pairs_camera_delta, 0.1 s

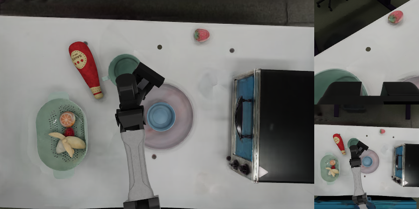R -61 -92 950, 25 -66 71, 82 53 20, 4. Camera 1046, 2 -2 -100

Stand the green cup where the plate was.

position x=+2 y=-1 z=+28 rotation rx=-1.6 ry=-0.4 rz=+1.5 grip=-4
